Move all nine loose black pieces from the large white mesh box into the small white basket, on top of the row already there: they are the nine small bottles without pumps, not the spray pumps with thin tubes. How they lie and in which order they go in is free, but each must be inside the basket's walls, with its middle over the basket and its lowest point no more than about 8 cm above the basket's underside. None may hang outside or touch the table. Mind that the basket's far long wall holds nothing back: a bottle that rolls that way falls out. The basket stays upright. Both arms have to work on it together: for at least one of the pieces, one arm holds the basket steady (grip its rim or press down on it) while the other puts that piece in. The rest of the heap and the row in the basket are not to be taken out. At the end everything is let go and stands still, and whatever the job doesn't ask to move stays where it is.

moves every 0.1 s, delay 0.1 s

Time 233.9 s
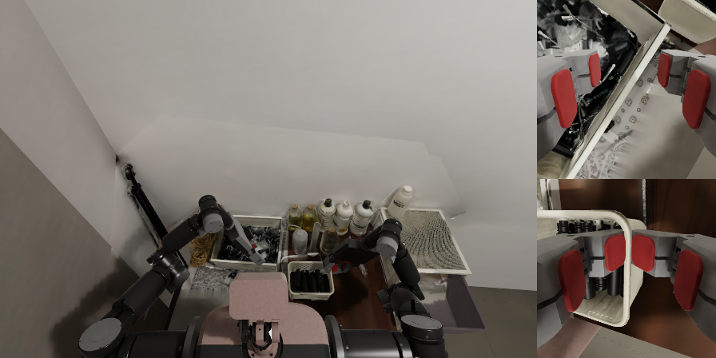C547 R560784377463593505593537498008e617731334 L478769391534594503536490407074e404699352

L450503541509519509511
L450504540509519509514
L450504539509519509510
L455509533508518509512
L461514528507517509509e503499499
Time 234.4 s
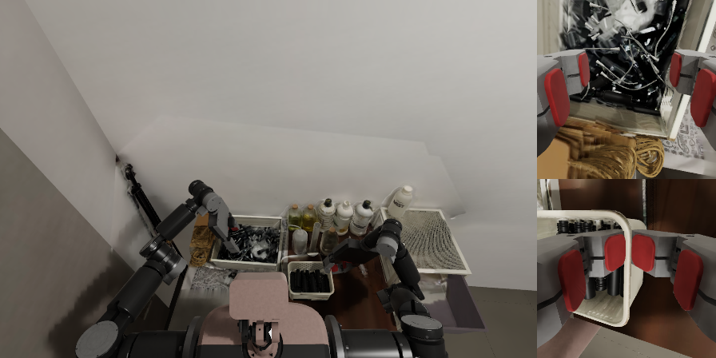C547 R560784377463593505593537498008e617731334 L451772412519598509499509400099e403688352

L473522517504509504500
L483528508
L487533503501500500500
L491534501e484537500
L493528499
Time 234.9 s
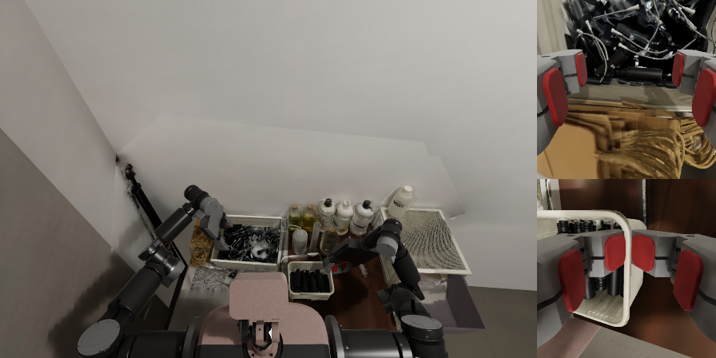C547 R560784377463593505593537498008e617731334 L440784420516598514487516402104e399695353

L496520498
L498510499
L499503499
hold
hold
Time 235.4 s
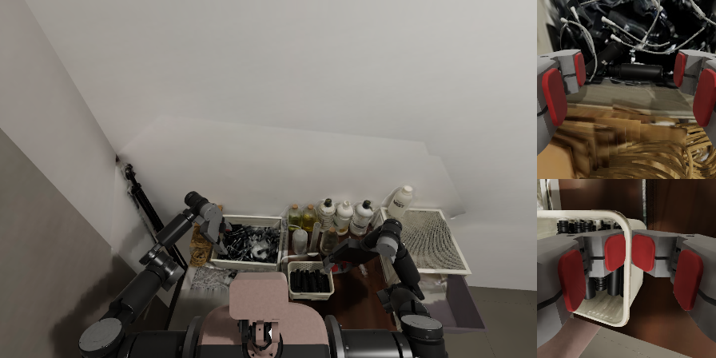C547 R560784377463593505593537498008e617731334 L439791420516598514487516402105e397701352

hold
hold
hold
hold
hold
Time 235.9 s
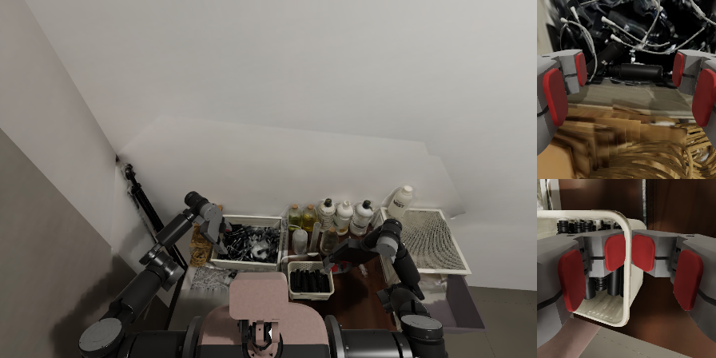C547 R560784377463593505593537498008e617731334 L439791420516598514487516402105e397701352

hold
hold
hold
hold
hold
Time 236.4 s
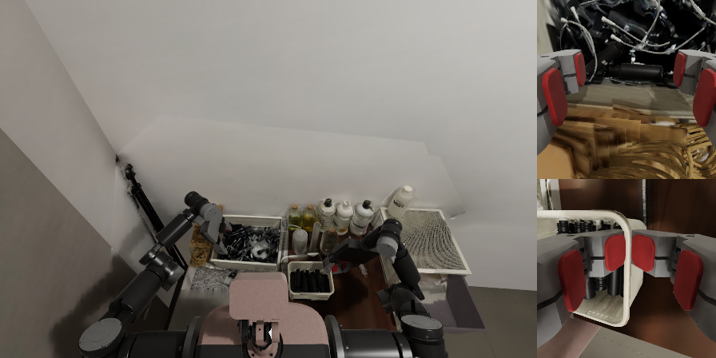C547 R560784377463593505593537498008e617731334 L439791420516598514487516402105e397701352

hold
hold
hold
hold
hold
